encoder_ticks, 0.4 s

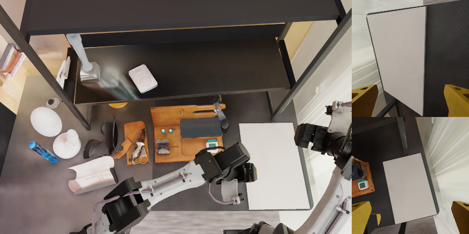R joints -31 83 115 -91 -10 -15, 259 -396 375, 53 -11 -84, -21 -98 -1, 90. L joints -63 122 102 -38 17 114, 202 -223 128, -2 -58 -81, 2 81 -58, 75. Camera -3 -4 1089, 41 0 -91, -1 -100 0
1698,2987,3361,1008,1935,1874,90,1331,3437,3204,1619,2238,3342,75

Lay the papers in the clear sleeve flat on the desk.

1698,2987,3361,1008,1935,1874,91,1331,3438,3203,1616,2234,3339,75
